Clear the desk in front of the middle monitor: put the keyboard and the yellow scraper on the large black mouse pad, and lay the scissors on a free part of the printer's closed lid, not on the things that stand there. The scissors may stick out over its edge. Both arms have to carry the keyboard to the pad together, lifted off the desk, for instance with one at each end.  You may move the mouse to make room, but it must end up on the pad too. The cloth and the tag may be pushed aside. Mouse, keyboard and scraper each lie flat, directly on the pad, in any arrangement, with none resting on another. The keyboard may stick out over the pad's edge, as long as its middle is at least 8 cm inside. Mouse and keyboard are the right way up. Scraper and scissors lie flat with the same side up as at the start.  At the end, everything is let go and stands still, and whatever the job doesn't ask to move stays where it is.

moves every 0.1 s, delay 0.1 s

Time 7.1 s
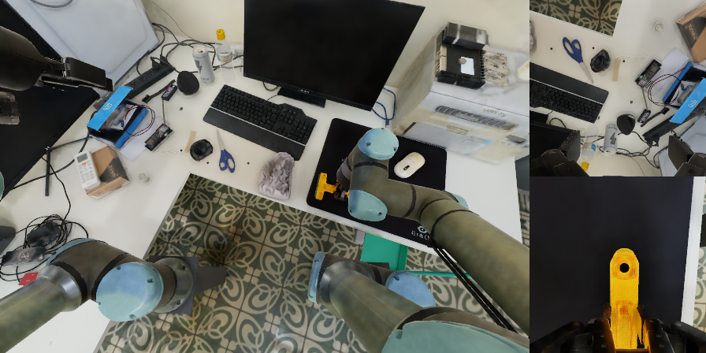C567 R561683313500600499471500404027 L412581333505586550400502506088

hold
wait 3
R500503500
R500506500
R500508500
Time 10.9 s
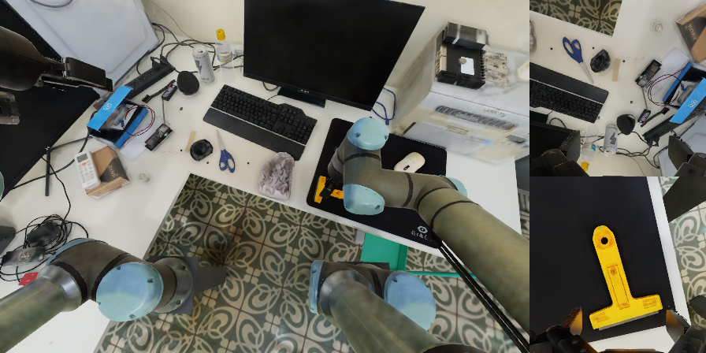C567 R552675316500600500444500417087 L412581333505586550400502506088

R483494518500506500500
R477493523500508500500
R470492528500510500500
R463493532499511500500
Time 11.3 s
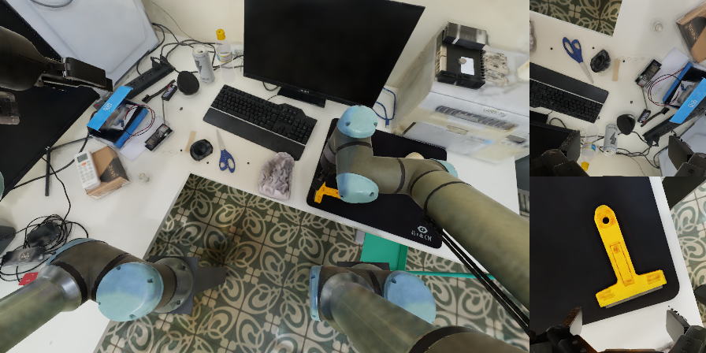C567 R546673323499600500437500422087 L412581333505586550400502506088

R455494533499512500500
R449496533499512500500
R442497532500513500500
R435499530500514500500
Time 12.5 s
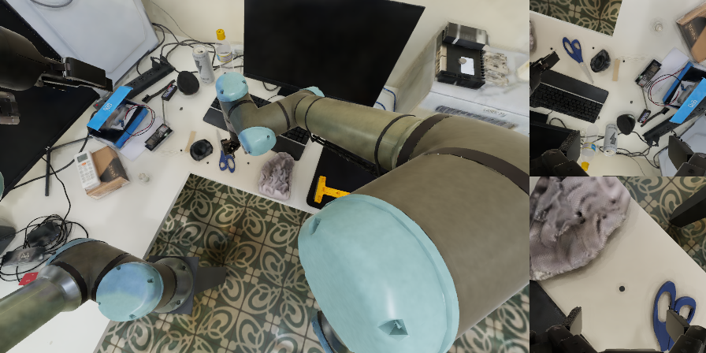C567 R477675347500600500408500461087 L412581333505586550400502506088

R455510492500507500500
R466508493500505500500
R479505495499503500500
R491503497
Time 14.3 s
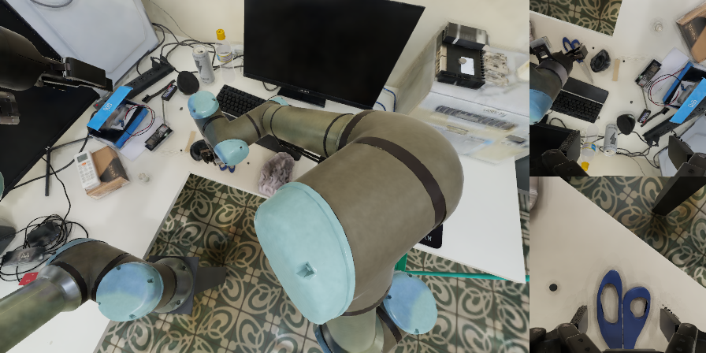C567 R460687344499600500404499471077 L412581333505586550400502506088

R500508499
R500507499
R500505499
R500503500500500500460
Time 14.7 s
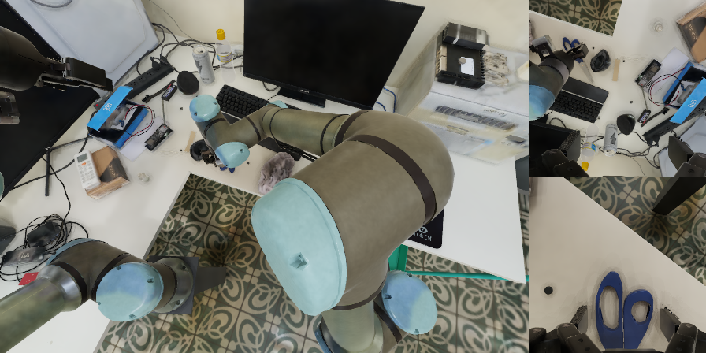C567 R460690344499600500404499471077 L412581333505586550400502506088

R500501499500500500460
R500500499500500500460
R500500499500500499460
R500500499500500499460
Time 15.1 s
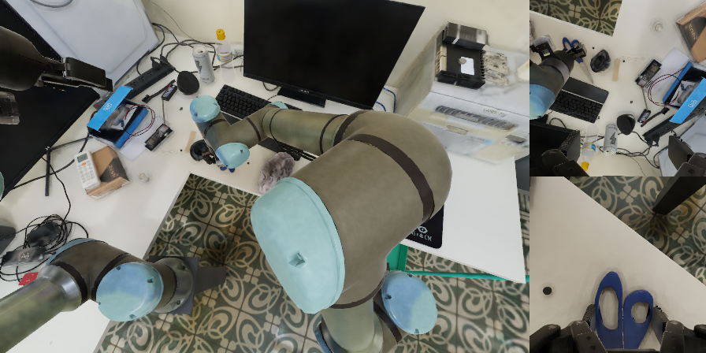C567 R460690344499600500404499471060 L412581333505586550400502506088

R500500499500500500460
R500500500500500500460
hold
hold
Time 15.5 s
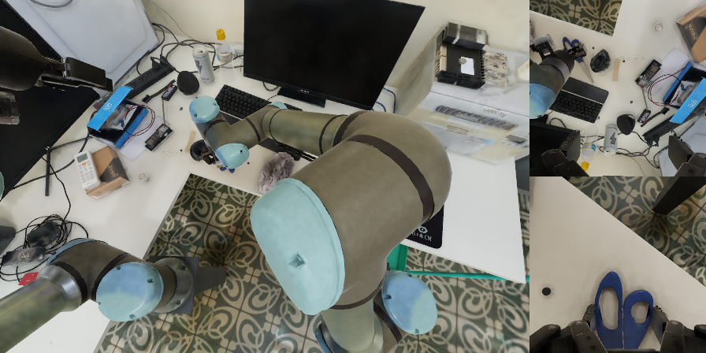C567 R459690344499600500404499471060 L412581333505586550400502506088

hold
hold
R500495500
R500490500
R502487501
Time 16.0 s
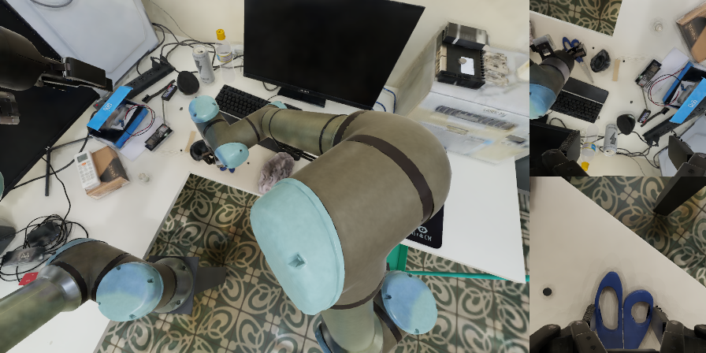C567 R460690344500600500404500471060 L412581333505586550400502506088

R503486501
R507487501
R510487500
R508491500
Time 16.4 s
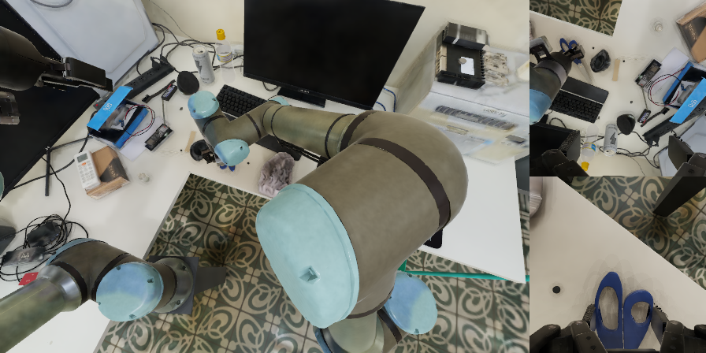C567 R461685344500600500404500471060 L412581333505586550400502506088

R503495500
R501498501
R501498501
R500498501
R500498501
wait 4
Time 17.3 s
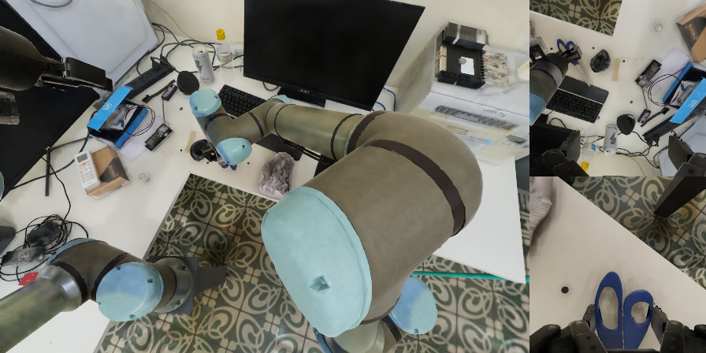C567 R462684344500600500404500471060 L412581333505586550400502506088

R509488500500509500490
R517475499500517500490
R532465498500523500490
R540463497500522500490
R551464497500523500490
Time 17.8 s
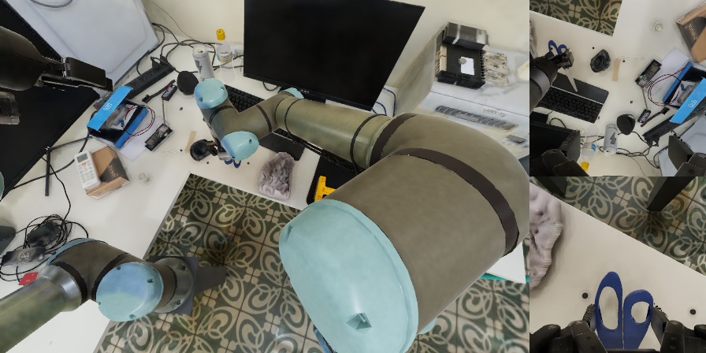C567 R470675344500600500400500491060 L412581333505586550400502506088

R554465497500523500490
R557467497500523500490
R557466497500523500490
R557466496500523500490
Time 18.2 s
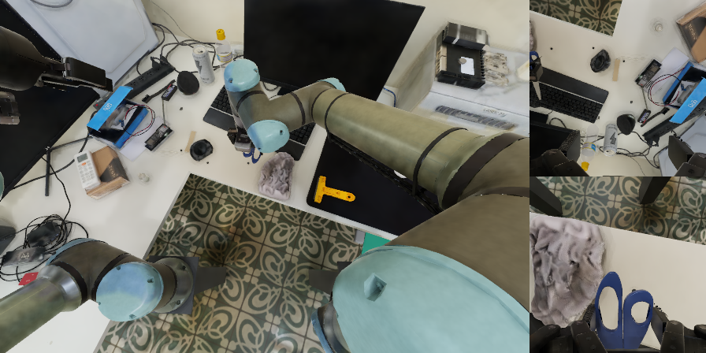C567 R490661343500600500402500520060 L412581333505586550400502506088

R557466496500523500490
R557467496500523500490
R557467497500523500490
R556467496500523500490
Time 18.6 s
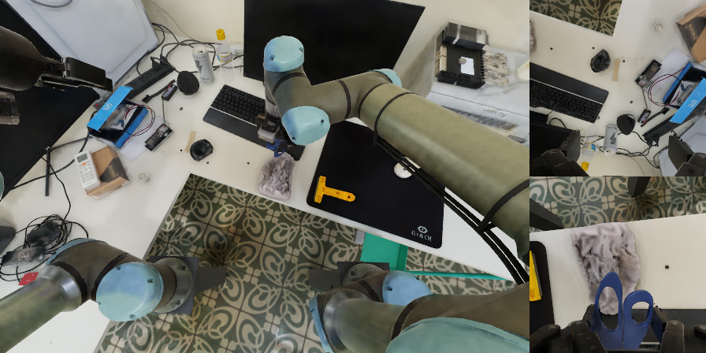C567 R511649341500600500412500548060 L412581333505586550400502506088

R556467496500522500490
R557467496500523500490
R557467497500523500490
R557466497500523500490
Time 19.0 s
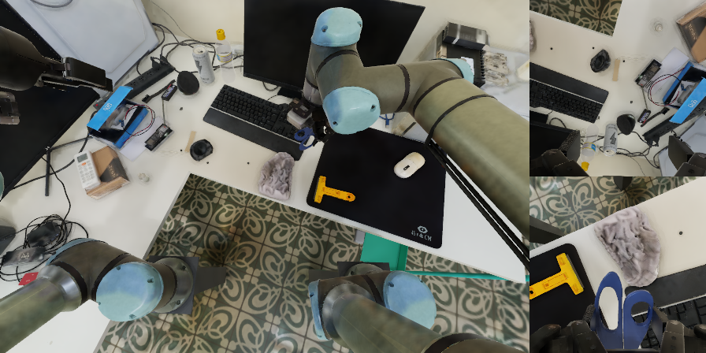C567 R532636340500600501430500571060 L412581333505586550400502506088

R556466497500522500490
R557466497500523500490
R557466497500523500490
R536478499500515500490
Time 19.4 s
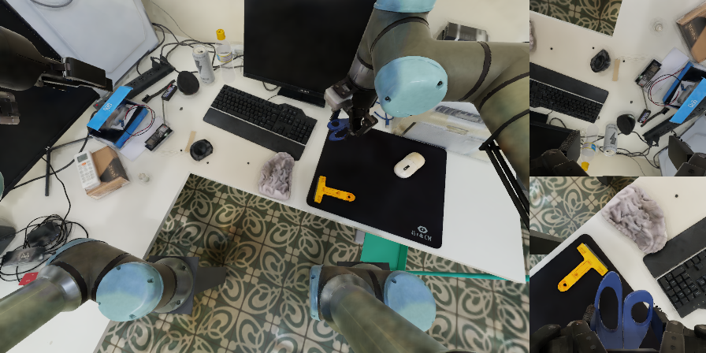C567 R553624339500600500453500588060 L412581333505586550400502506088

R514491500500506500490
hold
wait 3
R507500506500502500490
R526495521500507500490
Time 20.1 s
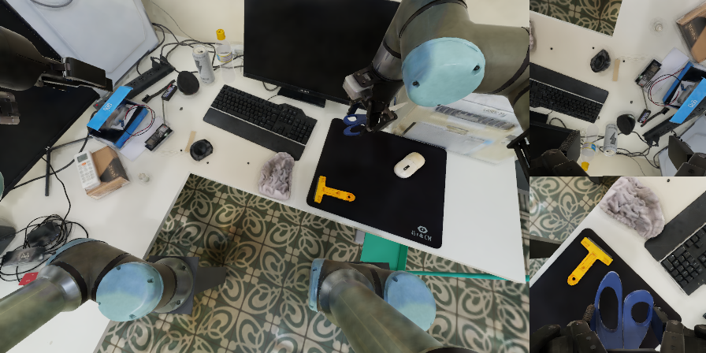C567 R559620339500600501462500592060 L412581333505586550400502506088

R557490541500514500490
R590488557500521500490
R621489562500526501490
R647493556500530501490
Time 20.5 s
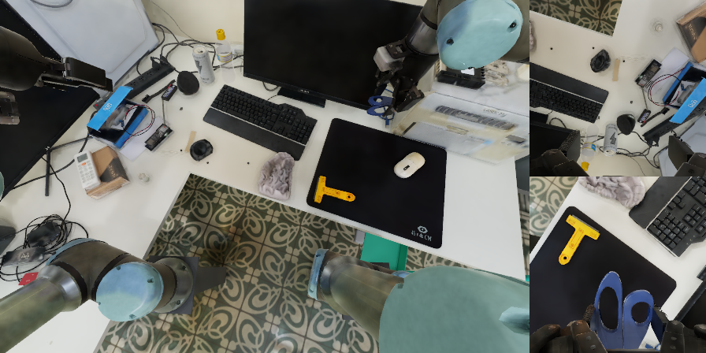C567 R582616354500600501480499598060 L412581333505586550400502506088

R600497532500520501490
R608502520499520500490
R626505511499523500490
R613504509500520500490
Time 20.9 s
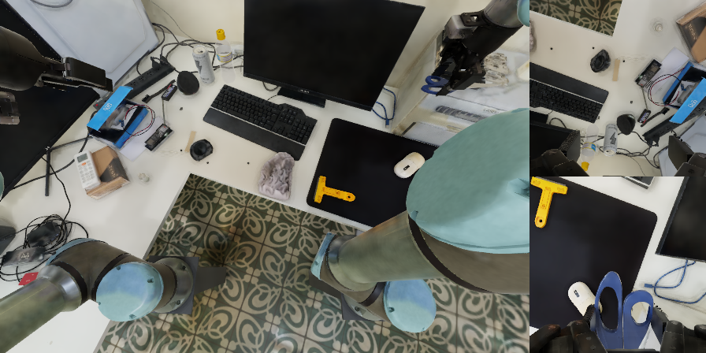C567 R625615367500600501509499600060 L412581333505586550400502506088

R601508496500518500490
R601509488500517500490
R620512481500520500490
R574510483500512501490
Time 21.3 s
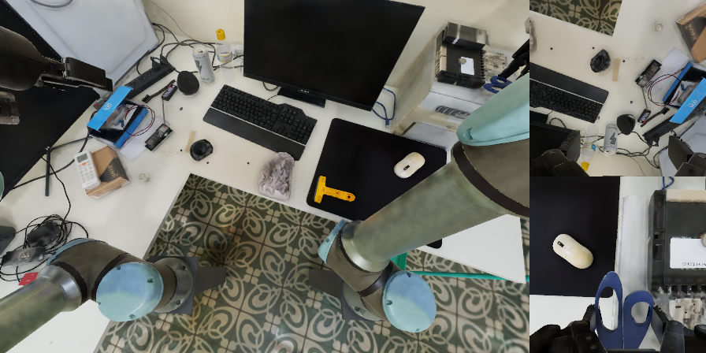C567 R668617366501600501534499594060 L412581333505586550400502506088

R532505491500506501490
R507502497
hold
hold
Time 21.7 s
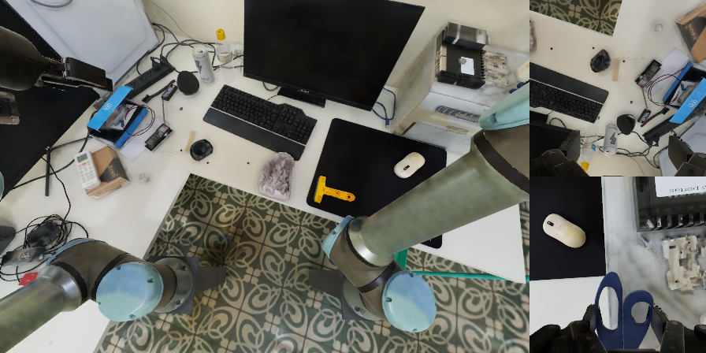C567 R681619362500600501541499591060 L412581333505586550400502506088

hold
hold
R501506502
R502511503
R502516505
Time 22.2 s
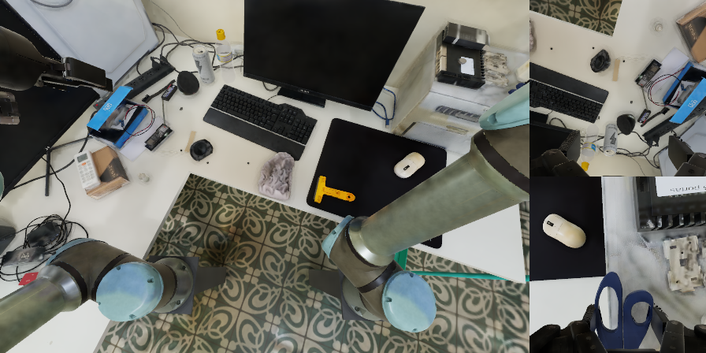C567 R681620362500600501541499591060 L412581333505586550400502506088

R501517505
R500513505
R500510503
R500508502
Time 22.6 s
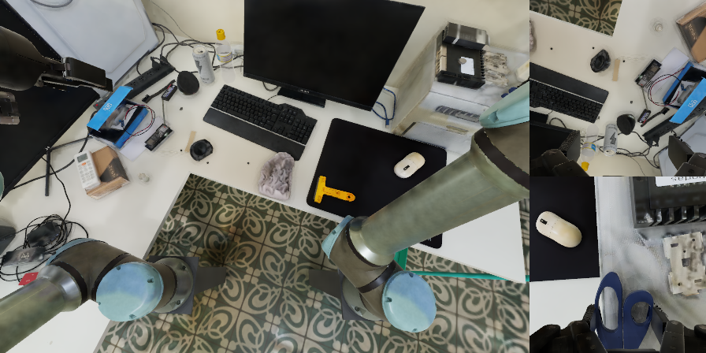C567 R682625364500600501542499591060 L412581333505586550400502506088

R499509501
R499509501
R499508501
R499506501
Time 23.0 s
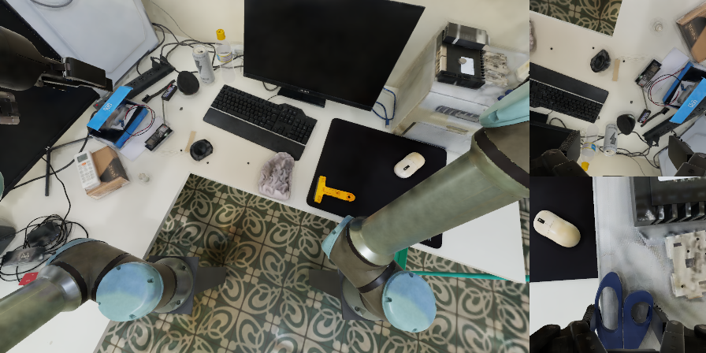C567 R682628364500600501542499591060 L412581333505586550400502506088

R499503501500499500515
R499502501500499500515
R499501501500499500515
R499501500500500500512
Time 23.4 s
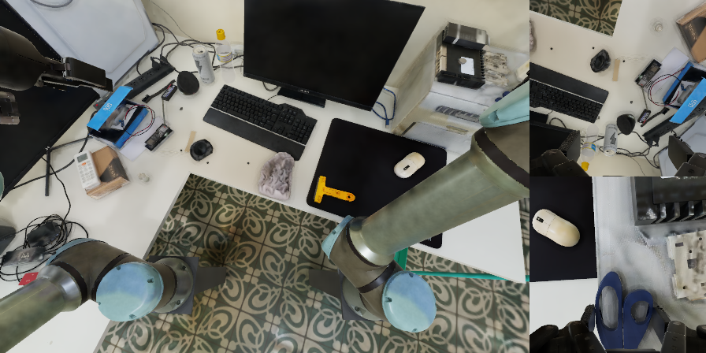C567 R682629364500600501541499591069 L412581333505586550400502506088

hold
hold
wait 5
R500493500
R500487500
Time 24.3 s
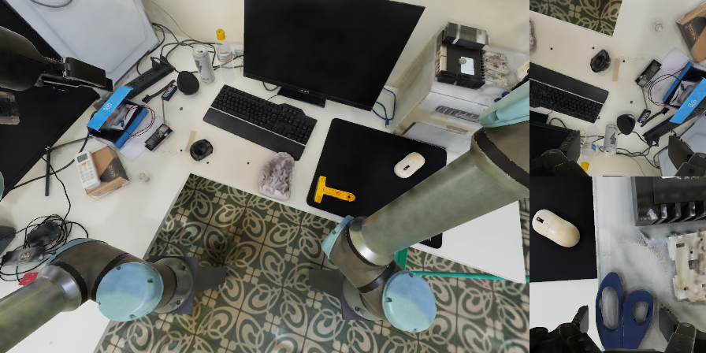C567 R682629364500600501541499591075 L412581333505586550400502506088

R493478493500500500512
R486473486500500500512
R476471477500491500512
R472472472499483500500
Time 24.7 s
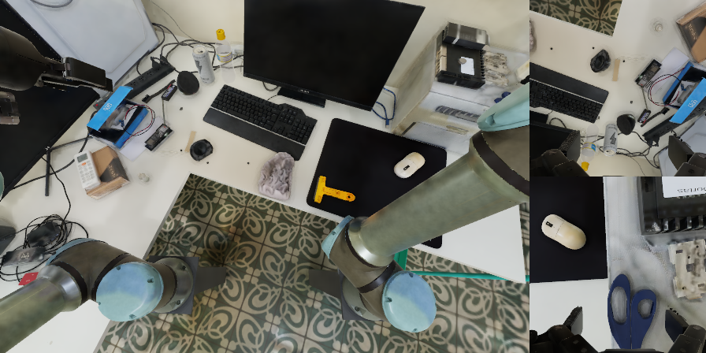C567 R678621361500600501540499592086 L412581333505586550400502506088

R468473468499477500500
R469473468500478500500
R469474468500477500500
R469474469500478500500
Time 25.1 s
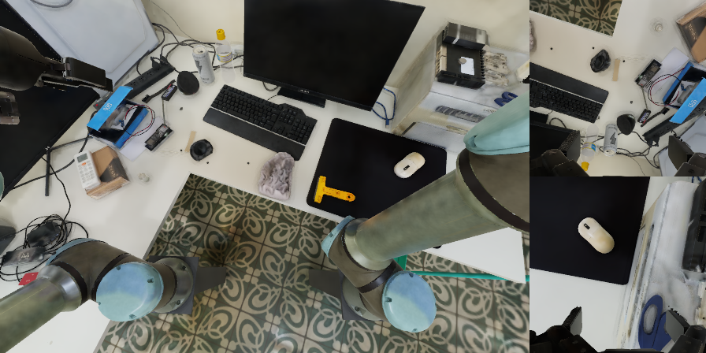C567 R667611351500600501514499599087 L412581333505586550400502506088

R469473468500477500500
R469473468500478500500
R481483480500486500500
R492493492500494500500
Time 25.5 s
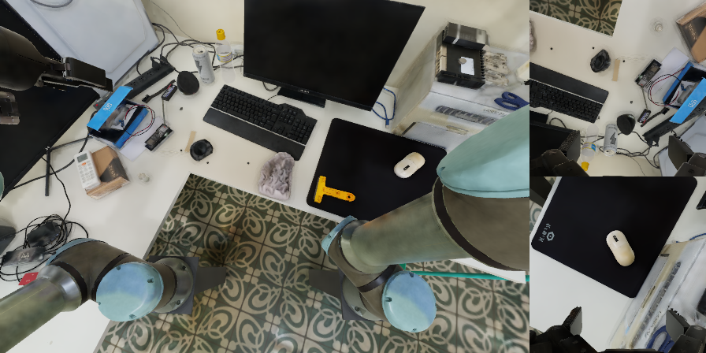C567 R656601340500600501486499599087 L412581333505586550400502506088

hold
hold
hold
hold
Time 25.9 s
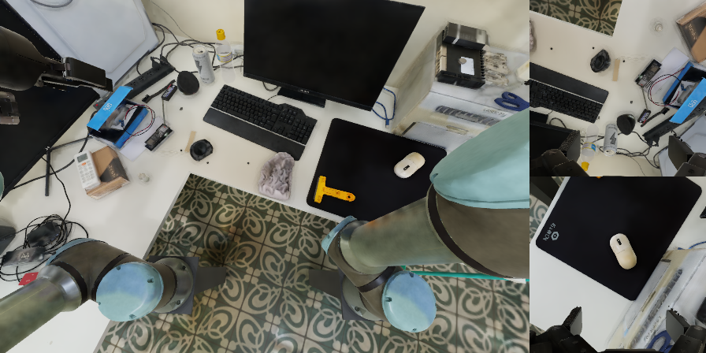C567 R654600339500600501483499599087 L412581333505586550400502506088

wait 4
R500506501
R501521505500497500500
R501542510500493500500
R498563515500489500500
R492579515500487500500
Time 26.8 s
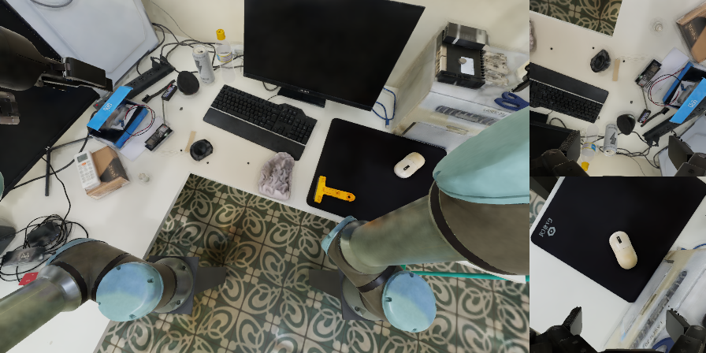C567 R655610341500600501478499598087 L412581333505586550400502506088

R486590513500485500500
R479594507500484500500
R473594502500483500500
R468588496500484500500
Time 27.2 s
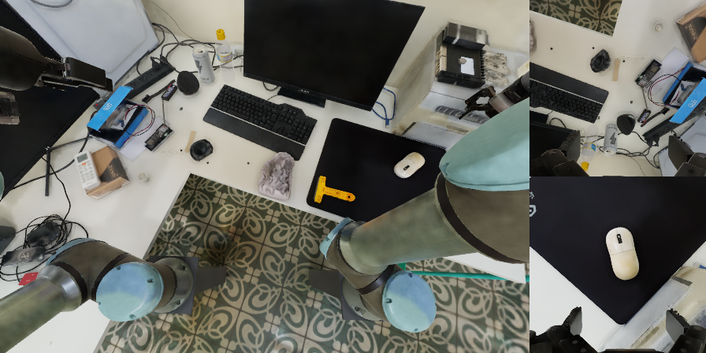C567 R650643344500600501460499592087 L412581333505586550400502506088

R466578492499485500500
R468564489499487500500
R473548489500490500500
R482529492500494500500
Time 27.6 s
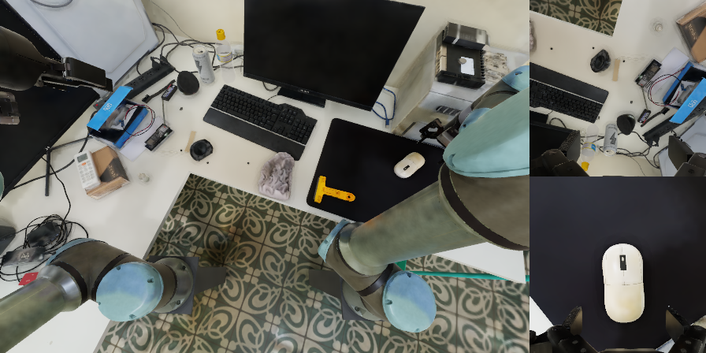C567 R638670341500600500444500583087 L412581333505586550400502506088

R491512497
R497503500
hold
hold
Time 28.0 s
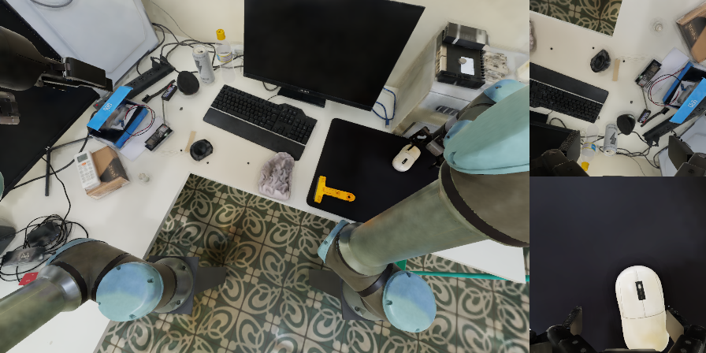C567 R635675340500600500441500581087 L412581333505586550400502506088

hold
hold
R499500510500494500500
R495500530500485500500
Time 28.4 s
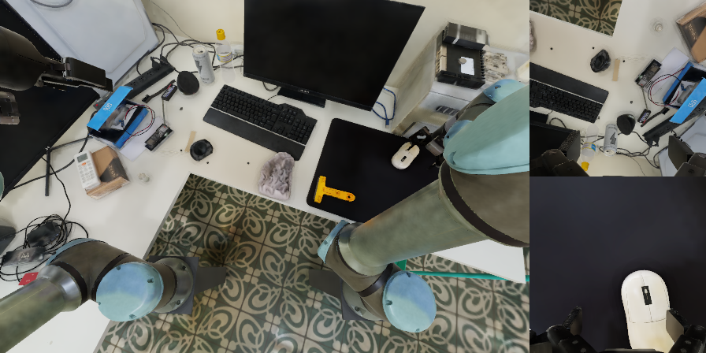C567 R635676340500600500441500581087 L412581333505586550400502506088

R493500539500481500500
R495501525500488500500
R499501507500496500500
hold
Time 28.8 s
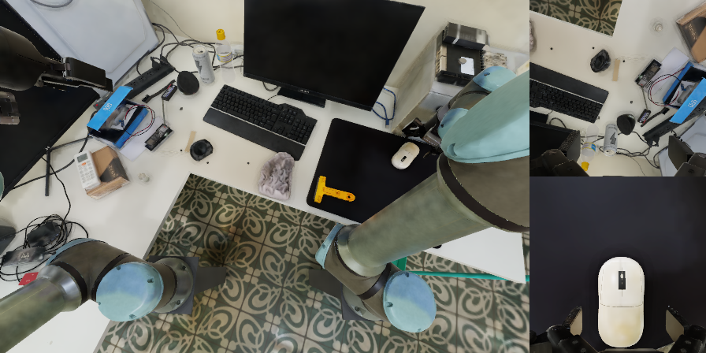C567 R633676350500600500428500569087 L412581333505586550400502506088

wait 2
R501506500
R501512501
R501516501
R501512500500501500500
